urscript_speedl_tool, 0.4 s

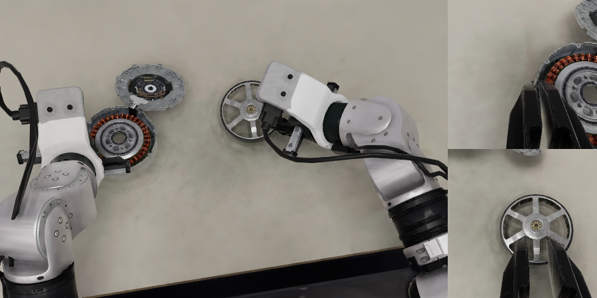R 60 637 354, -66 60 45, 38 -25 89, 18. L -178 625 309, -13 68 72, 99 3 16, 4. Camera 692, 0 90 43, 100 0 0

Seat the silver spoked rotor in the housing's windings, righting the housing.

speedl(in_tool([-0.039, 0.006, 0.028, 0.00, -0.01, 0.01]), a=5) # right
rq_move(202) # right
speedl(in_tool([0.105, -0.005, -0.006, 0.17, 0.13, 0.69]), a=5) # left
rq_move(255) # left
